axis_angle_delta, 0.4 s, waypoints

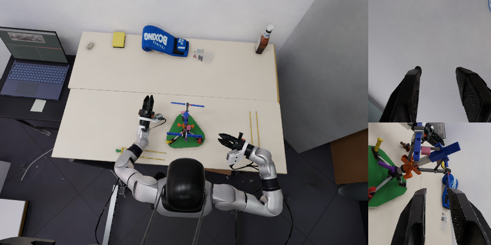R 223 -134 253, 44 85 -27, 51 1 86, 22. L 421 192 176, 93 -13 34, 35 58 -73, 36. Camera -13 14 1079, 33 1 -94, 6 -100 1

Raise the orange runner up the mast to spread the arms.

right position: 0.0 0.0 0.0; gripper: 2.2
left position: 0.1 -0.7 -4.2; rotation: -0.61 0.78 0.10 29.2; gripper: 3.6
